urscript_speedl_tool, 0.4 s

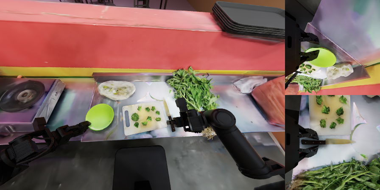R 249 627 140, -3 98 20, 99 0 16, 30. L -308 596 100, 39 79 47, 55 -61 56, 27. Camera 640, 5 87 49, 100 -6 0

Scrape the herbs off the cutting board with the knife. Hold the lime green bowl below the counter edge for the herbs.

speedl(in_tool([0.000, 0.000, -0.004, 0.01, 0.00, -0.01]), a=5) # right
rq_move(255) # right
speedl(in_tool([0.003, 0.001, 0.000, -0.01, 0.00, 0.00]), a=5) # left
rq_move(255) # left
